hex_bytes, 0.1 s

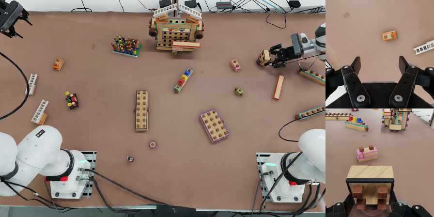R 599 1006 651, -86 51 2, 2 0 100, 64. L -642 736 638, 8 99 14, -51 16 -84, 70. Camera 1044, -1 95 33, 100 1 0

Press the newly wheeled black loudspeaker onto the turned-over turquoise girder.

8597D174082679F91CBBD800800800800800800350
